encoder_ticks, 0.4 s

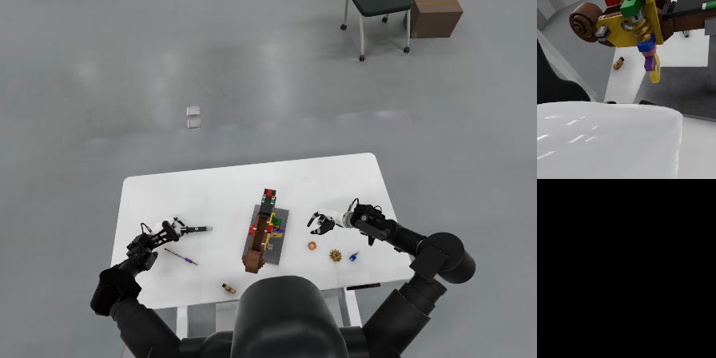R joints 111 -49 -46 98 -5 11 -7, 377 -159 197, -29 84 -45, 92 12 -37, 26, tips -57 133 184, -66 177 196, -55 135 143, -77 133 138, -98 136 136. L joints -60 40 26 -51 34 6 -17, 476 347 24, 2 -57 -82, 100 3 0, 30, tips 25 134 192, 31 181 203, 30 137 150, 52 135 148, 72 138 148. Camera 2 -7 1229, 50 -1 -87, -6 -100 -2
3309,1488,1520,3161,1994,2168,1967,26,-57,133,184,-66,177,196,-55,135,143,-77,133,138,-98,136,136,1360,2509,2348,1473,2437,2118,1853,30,25,134,192,31,181,203,30,137,150,52,135,148,72,138,148

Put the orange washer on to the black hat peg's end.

3309,1488,1520,3161,1994,2168,1967,30,-57,133,184,-65,177,196,-55,135,143,-77,133,138,-98,136,136,1369,2497,2347,1487,2435,2119,1849,0,24,136,191,30,175,202,30,137,150,52,135,148,72,138,148
